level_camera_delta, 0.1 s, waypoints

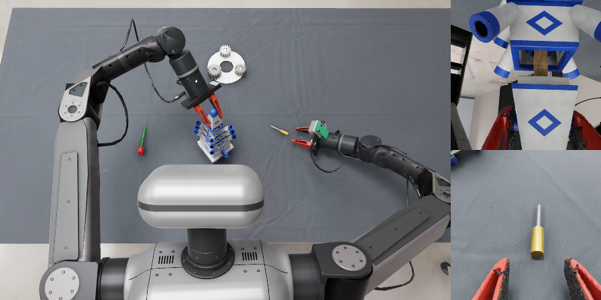R 260 1111 412, -83 43 36, 40 0 92, 39. L -20 887 378, 45 69 -57, 78 1 62, 34. Camera 1142, 1 95 31, 100 -1 0

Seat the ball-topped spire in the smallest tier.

R500500500500500500499 L502508500500501500466
